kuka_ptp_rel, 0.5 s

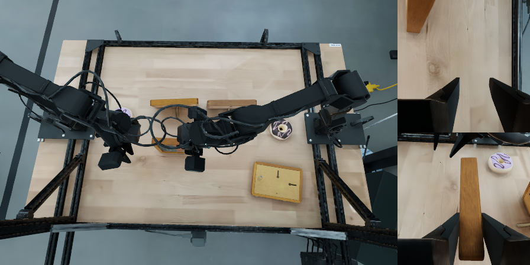R joints 18 111 86 -20 15 10, -105 61 165, 5 73 -68, 100 -3 5, 21. L joints -20 65 42 -39 17 -28, -145 229 122, -44 -30 -84, -89 3 46, 31. Camera -299 -6 884, 30 1 -95, 2 -100 -1

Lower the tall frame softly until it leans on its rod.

R: PTP_REL {A1 -6.85, A2 -2.46, A3 -3.82, A4 3.10, A5 -11.68, A6 2.35}
R: GRIP(0.0)
L: PTP_REL {A1 -7.90, A2 1.97, A3 7.47, A4 -5.60, A5 -7.39, A6 -5.76}
L: GRIP(34.3)
